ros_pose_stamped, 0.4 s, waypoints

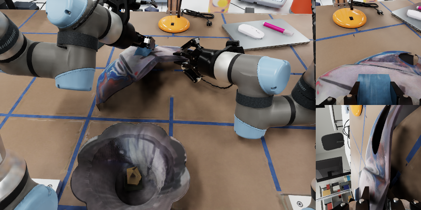R 507 -14 86, 67 66 -34, -33 -15 -93, 22. L 532 88 112, 65 -42 -64, -44 -89 13, 44. Camera -68 11 481, 68 5 -73, 6 -100 -1
right_pose: {position: {x: 0.5066, y: -0.0142, z: 0.0865}, orientation: {x: -0.734, y: 0.364, z: -0.190, w: 0.541}}
right_gripper: {position: 0.0217}
left_pose: {position: {x: 0.5319, y: 0.0879, z: 0.1122}, orientation: {x: 0.887, y: -0.180, z: 0.396, w: 0.156}}
left_gripper: {position: 0.0445}

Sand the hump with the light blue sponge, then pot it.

right_pose: {position: {x: 0.5059, y: -0.0151, z: 0.0836}, orientation: {x: -0.736, y: 0.366, z: -0.187, w: 0.538}}
right_gripper: {position: 0.0003}
left_pose: {position: {x: 0.5466, y: 0.1003, z: 0.1071}, orientation: {x: 0.892, y: -0.172, z: 0.382, w: 0.168}}
left_gripper: {position: 0.0045}
